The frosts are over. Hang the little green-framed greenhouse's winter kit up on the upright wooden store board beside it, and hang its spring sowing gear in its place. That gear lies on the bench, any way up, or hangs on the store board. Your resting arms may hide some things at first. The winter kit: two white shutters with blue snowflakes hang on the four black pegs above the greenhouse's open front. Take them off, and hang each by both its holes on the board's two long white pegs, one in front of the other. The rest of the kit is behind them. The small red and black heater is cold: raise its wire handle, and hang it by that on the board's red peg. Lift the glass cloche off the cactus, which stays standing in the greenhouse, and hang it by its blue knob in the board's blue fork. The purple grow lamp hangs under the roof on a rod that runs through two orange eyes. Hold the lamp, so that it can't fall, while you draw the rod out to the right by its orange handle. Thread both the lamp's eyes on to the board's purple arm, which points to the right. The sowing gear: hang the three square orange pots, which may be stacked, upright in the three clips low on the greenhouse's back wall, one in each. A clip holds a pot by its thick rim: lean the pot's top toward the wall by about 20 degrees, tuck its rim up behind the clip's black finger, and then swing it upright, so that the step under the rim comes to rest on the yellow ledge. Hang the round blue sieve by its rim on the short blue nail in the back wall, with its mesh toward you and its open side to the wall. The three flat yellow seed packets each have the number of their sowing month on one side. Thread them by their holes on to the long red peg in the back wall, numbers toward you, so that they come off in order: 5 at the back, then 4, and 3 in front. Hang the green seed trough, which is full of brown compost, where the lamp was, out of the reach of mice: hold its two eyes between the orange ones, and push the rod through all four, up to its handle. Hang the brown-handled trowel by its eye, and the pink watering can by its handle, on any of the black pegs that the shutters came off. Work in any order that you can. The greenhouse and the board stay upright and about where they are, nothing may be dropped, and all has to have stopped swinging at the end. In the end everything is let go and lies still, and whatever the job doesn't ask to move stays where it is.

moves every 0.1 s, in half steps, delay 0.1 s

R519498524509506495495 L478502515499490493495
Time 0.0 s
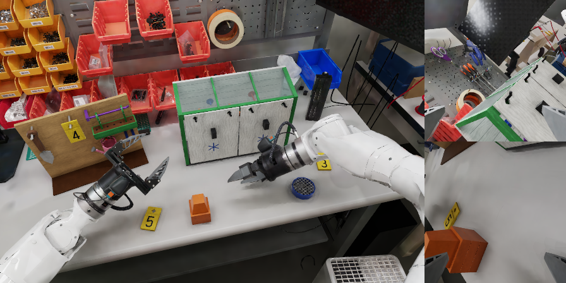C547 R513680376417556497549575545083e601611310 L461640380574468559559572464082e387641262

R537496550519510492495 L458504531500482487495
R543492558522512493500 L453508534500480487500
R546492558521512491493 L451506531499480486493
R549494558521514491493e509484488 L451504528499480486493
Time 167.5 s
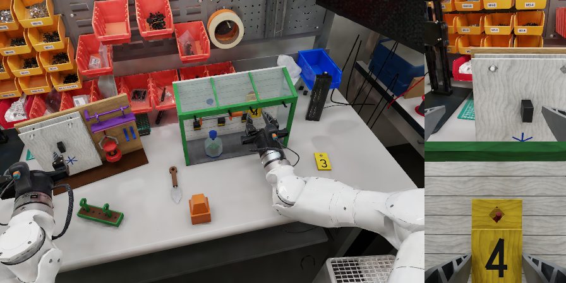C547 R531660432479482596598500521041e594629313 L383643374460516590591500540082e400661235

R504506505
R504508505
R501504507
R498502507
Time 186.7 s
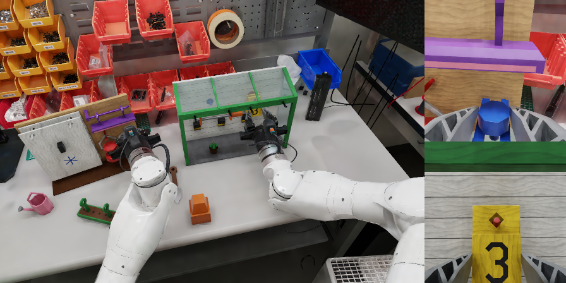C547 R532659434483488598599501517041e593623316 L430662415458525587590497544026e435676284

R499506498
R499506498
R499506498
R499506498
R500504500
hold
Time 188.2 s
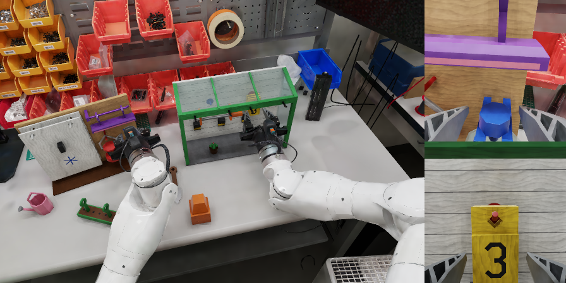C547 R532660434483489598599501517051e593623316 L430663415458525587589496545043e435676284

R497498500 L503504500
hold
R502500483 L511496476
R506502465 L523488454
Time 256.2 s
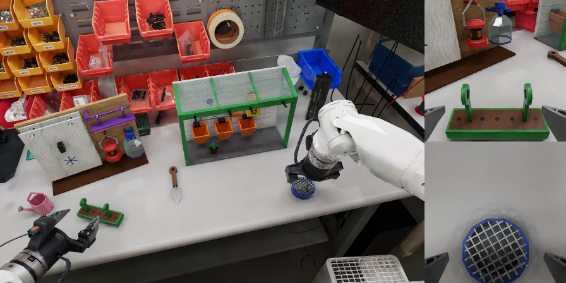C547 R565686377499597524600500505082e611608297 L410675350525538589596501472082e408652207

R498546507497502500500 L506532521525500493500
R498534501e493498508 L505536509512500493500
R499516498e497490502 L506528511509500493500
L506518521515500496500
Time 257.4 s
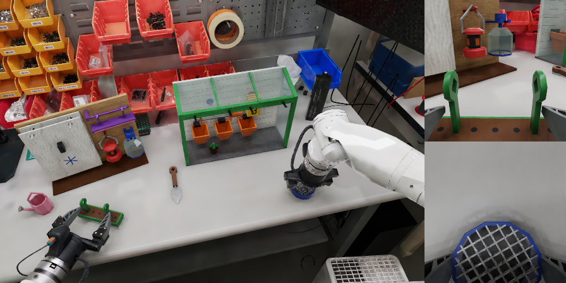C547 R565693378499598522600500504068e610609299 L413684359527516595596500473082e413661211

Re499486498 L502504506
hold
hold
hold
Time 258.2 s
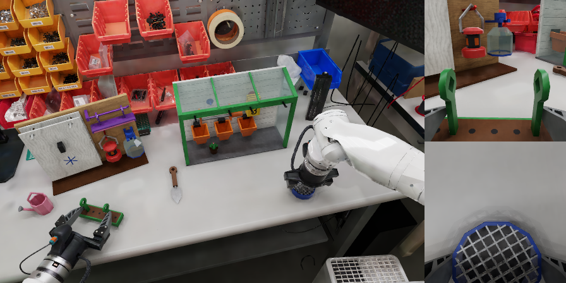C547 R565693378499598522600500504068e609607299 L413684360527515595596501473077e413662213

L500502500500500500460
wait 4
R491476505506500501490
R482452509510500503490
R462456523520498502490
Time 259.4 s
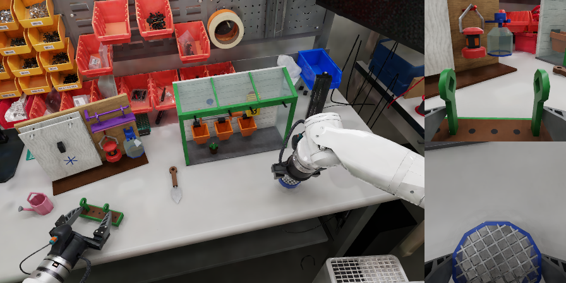C547 R554685385496592540600503505068e610607299 L413684360527515595596501473077e413662213

R441492521522496505490
R439492523522496505490
R437490527525496503490
R436492522522494503490
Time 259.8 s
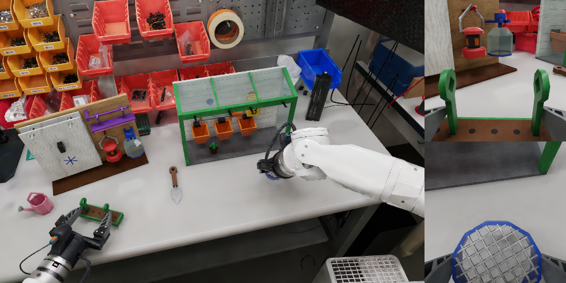C547 R543682391492582556600505506068e608608301 L413684360527515595596501473077e413662213

R437490524522496503490
R435488528525496503490
R439490523522496503490
R440490524522496503490
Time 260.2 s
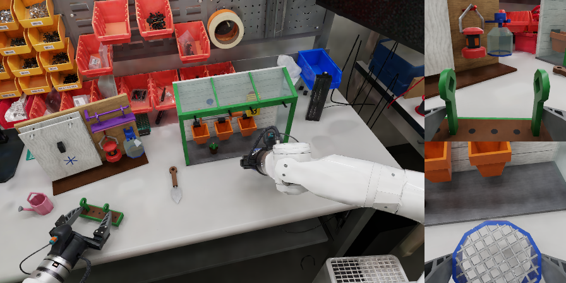C547 R531679397489571570599506509068e604609306 L413684360527515595596501473077e413662213

R440486530525498503490e465500533
R445490523522498503490e465500530
R447488526524498501490
R446482535528498501490
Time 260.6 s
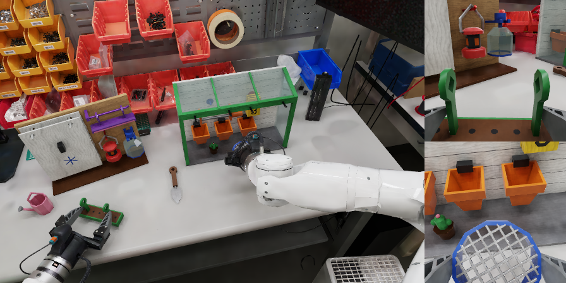C547 R519675403487556581599507511068e598610312 L413684360527515595596501473077e413662213

R454492526521498501490
R455490527522498503490
R454480539530500502490
R465492523520500500490
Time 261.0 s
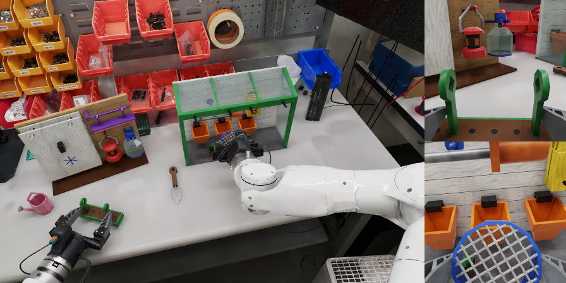C547 R510670411485539591599507513067e591612317 L413684360527515595596501473077e413662213

R466492524523498500490
R464480538532500502490
R463482540534500501490
R466486534533500500490
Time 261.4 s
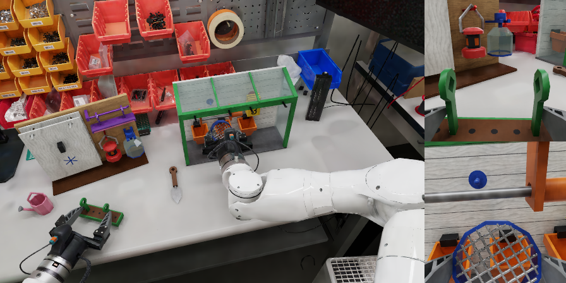C547 R503665418484519597599505515067e582616322 L413684360527515595596501473077e413662213

R482494522520500500490
R487494523521500501490
R486480534532500502490
R488484537536500500490
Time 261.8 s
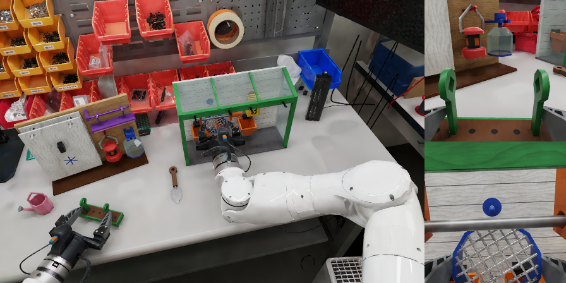C547 R498660424484498599599504516067e575621325 L413684360527515595596501473077e413662213

R489486534536500500490
R498496520520502500490
R499510506
R500504500
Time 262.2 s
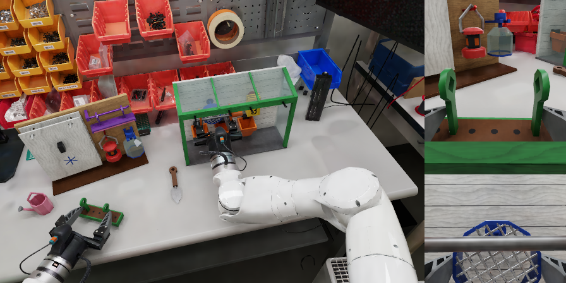C547 R497657429484480597599501517067e567627326 L413684360527515595596501473077e413662213

hold
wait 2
R501502507502498499490
R500502513503494500490
R500500510
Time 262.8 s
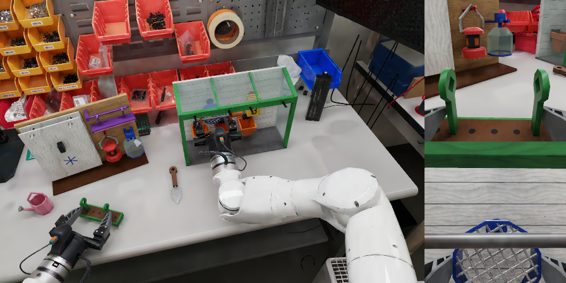C547 R496658430482479596598500518067e567627326 L413684360527515595596501473077e413662213

R503502510
R500500513
R498500514e498518497
R497502515e498520497
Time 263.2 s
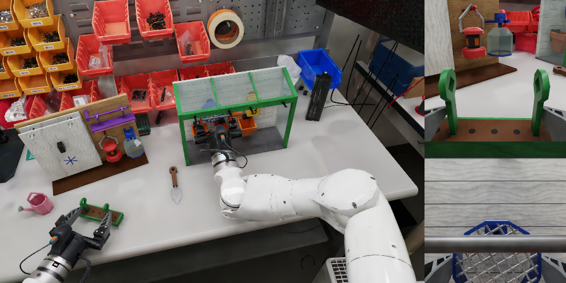C547 R496657432481479596598500519067e567628326 L413684360527515595596501473077e413662213

R501504517
R500502516
R497500512
R498500507
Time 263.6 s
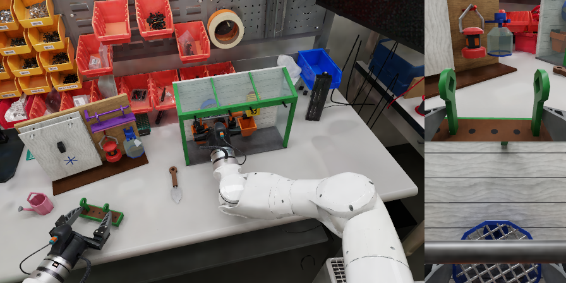C547 R496658435481479596598500519067e566631326 L413684360527515595596501473077e413662213

hold
hold
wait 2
R500506500
R500512500
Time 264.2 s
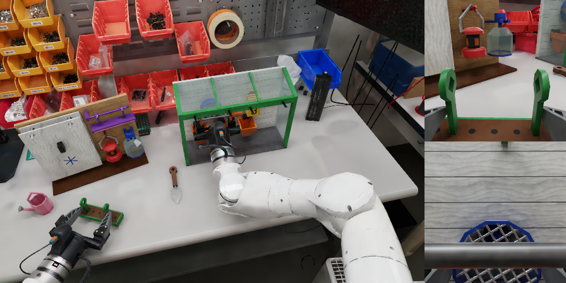C547 R496658436481479596598501519067e565631326 L413684360527515595596501473077e413662213

R500508500500500500514
R499504498502500499510
R499500498502500499508
hold
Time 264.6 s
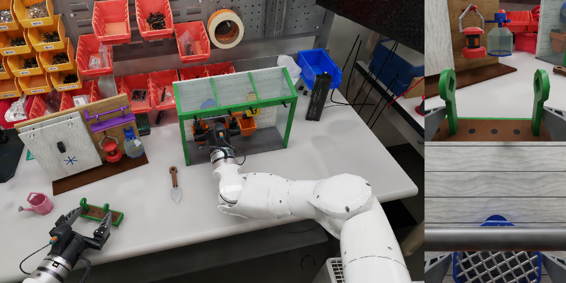C547 R496659436481478596598500519077e565632326 L413684360527515595596501473077e413662213

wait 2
R504506476
R508510453
R513512446496494508500
R516510452492488516500
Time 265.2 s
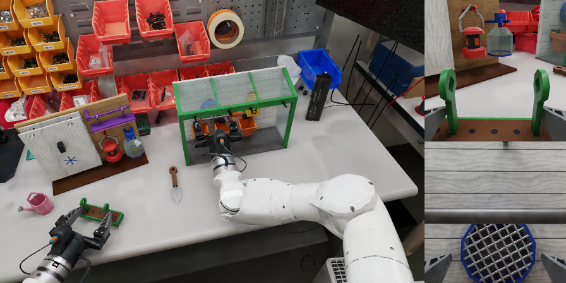C547 R496661430481479596598501520077e568632325 L413684360527515595596501473077e413662213

R518506471487484523492e564512478
R516502488485482527492e565520472
R526502495484484531495 L508476504497500500490
R527504492484484531500 L516452508496498498490
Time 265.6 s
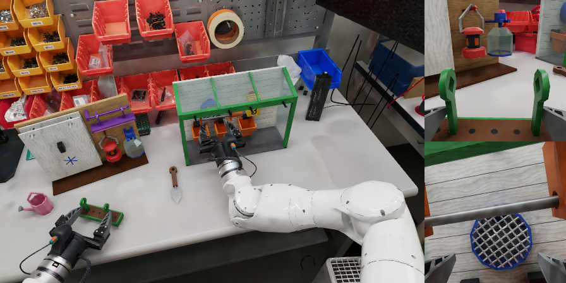C547 R498662424472483594593519531070e579633321 L413684360527516595596500473077e413662213

R524500489487486526486 L540444519493496498490
R524500489489488521486e546522468 L558448531490496497490
R521500488490488520492e544526465 L573452534490496497490
R519502492494496512500 L549462523
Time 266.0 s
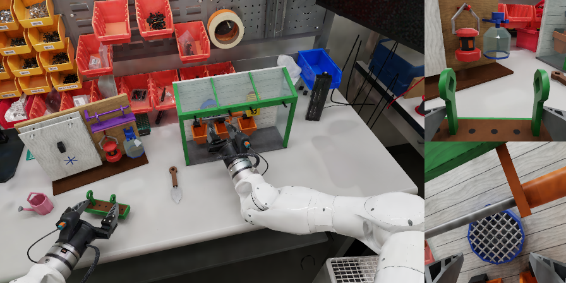C547 R500661422464486592584538539056e588635316 L420679364522525594597496478077e412663215

R518504491493496511500 L552464520499500498490
R514498486491490517500 L557468527493496498490
R523496487490488520500 L579454532493496498490
R519498492494494512500e523518474 L552464520
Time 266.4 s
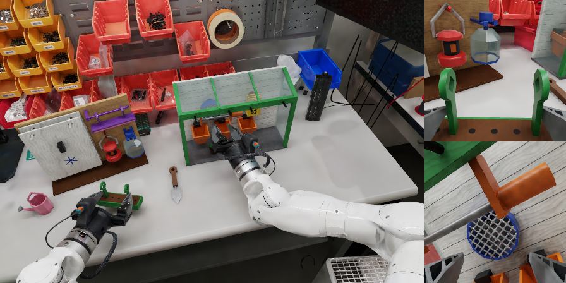C547 R503662420460487591577549541056e594638311 L429676369518531593598494482077e411667221

R518498491494494512484e523518474 L553464519500500497490
R519500485491490517484 L557470524495494497490
R526500485490490520491 L579456529495494497490
R519498492494494512500 L555466518e495512555
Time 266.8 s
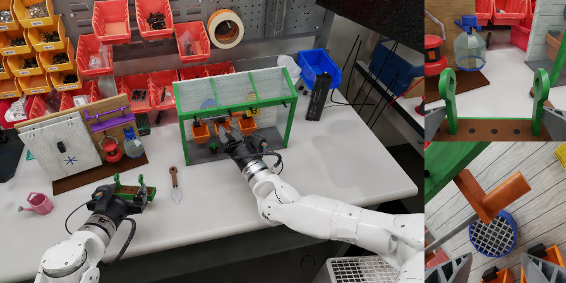C547 R506661417455487589568559543041e598640307 L439673373514537592599493487077e413672232

R517498492494494512500 L556466519500500497490e489504554
R517492489492490516500 L557476521496494501490
R526494487490488520500 L578462528499494498490
R519496492494494512500 L556470517e513510559
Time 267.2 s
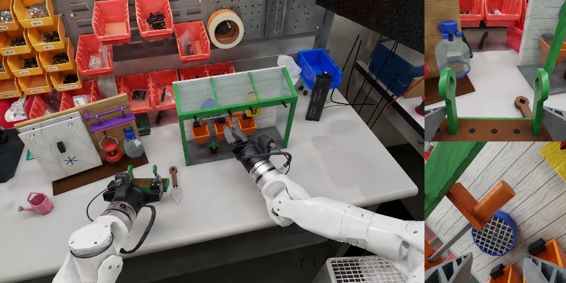C547 R509660415451486586558569544041e602640303 L449669377509540591600494492077e417677246

R519498495494494512500 L555472518503498498490e505500558
R515494490494490518500 L554480523500494503490
R527492492492490519500 L579474526499496498490
R520498497493496511500 L551480516
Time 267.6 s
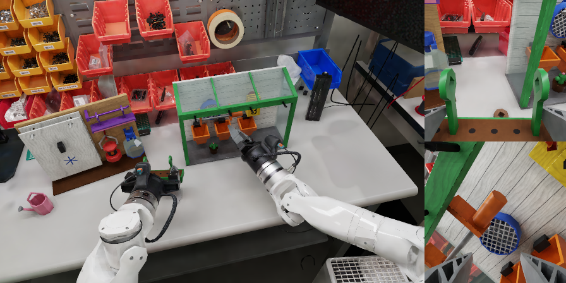C547 R511659413447485583547577544041e605641300 L460665382505541591600494497077e423680259

R520494500494496512485 L550480519502496499490e509490554
R518492496494490518485 L554482526504490502490e510486568
R523492497492490519492 L574478529505494503490
R520496500496496511500 L549488517
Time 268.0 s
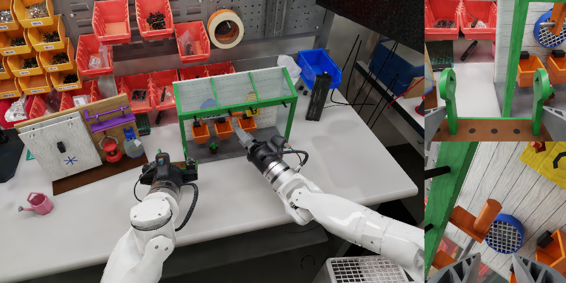C547 R514658412443483580535583543027e607641297 L470662386500540592600495502077e430680271

R516494500496494511500 L545486521504496499490e515486544
R517494499494490518500 L548484531507490502490e523482555
R525490503492490522500 L571484535508492504490
R518496504494494512500 L546490523507496502490
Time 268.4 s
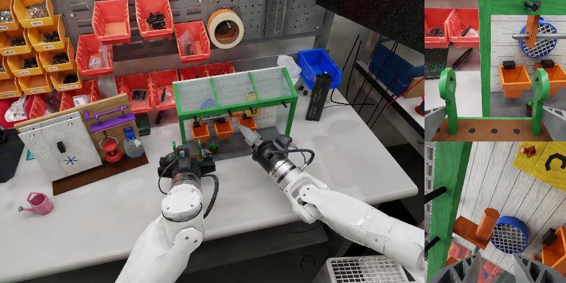C547 R517657411440480577523589541026e607641296 L480660392494537593600497507077e437678280

R517494505496494511500 L541492526510496503490
R514490502492490516500 L544490537515490503490
R518490504492492519500 L559492540514492502490
R514492504497494512500 L541496526508496501490
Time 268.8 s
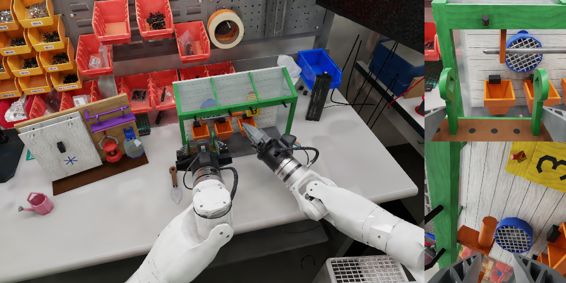C547 R519655411437477575511592537026e607641296 L489659398488529595599499513077e444676286

R509496505497496510500 L527496525510496503490e536498507
R508494504496496511500 L524496527511494501490e537500504
R507494502496494511500 L524504524507496499490
R507496502496496508500 L518498519507496499490
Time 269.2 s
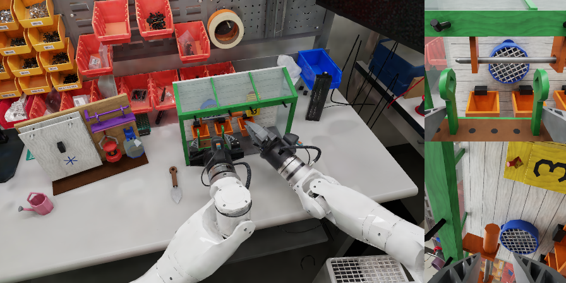C547 R521654412436474573502594535026e607642296 L495659403484522596599500516077e451675289

R507496505498498507500 L514494517507496499490
R504496502499498506500 L513496513506498501490
R504496502498498504500 L510494513506498501490e520502497
R504496502498496504500 L510494513e522502495
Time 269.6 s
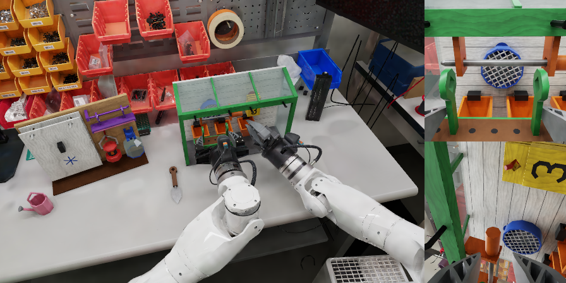C547 R522654412436473572497594533026e606643296 L498658406482517597598501518077e454674291

R505494503498498504500 L509500511503498498490
R507492505499500506500 L503498510506498498490
R501494502 L503494508
L501496504
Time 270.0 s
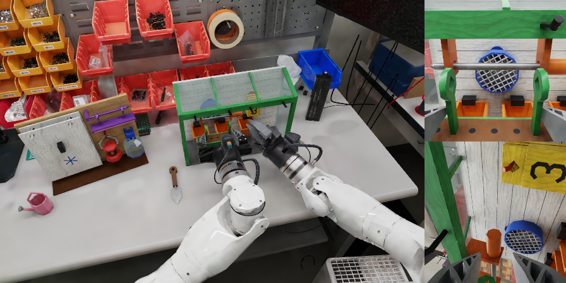C547 R522653412435472571494595532026e606643296 L500659408481514597598501519077e457674291

L498494501
L498494501
L498494501
L498494501
L498494501
L500496500
hold
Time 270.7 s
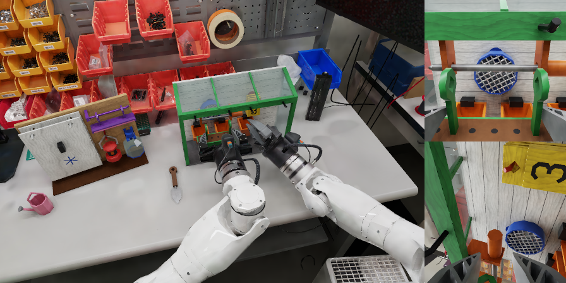C547 R523653413436472571494595532026e606643297 L500658408481514597598500519077e457674291

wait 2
R487494513
R476488524
R471482528
R477484523
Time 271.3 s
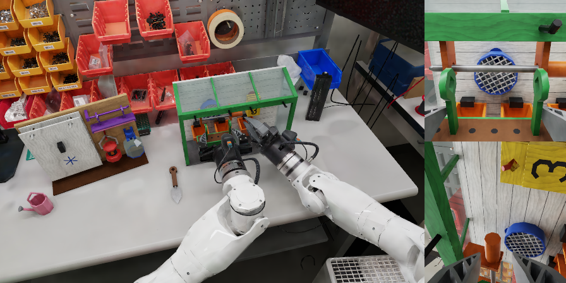C547 R520653415436472571494595531026e604643299 L500658408481514597598500519077e457674291

R484490515
R487492513
R489492511
R489490511
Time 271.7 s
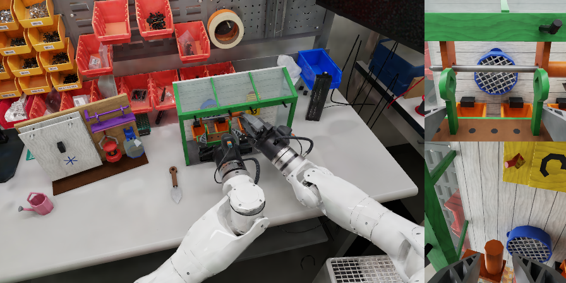C547 R517651418436472571493595532026e602644301 L500658408481514597598500519077e457674291

R489492511
R489492511
R489492511
R492494509
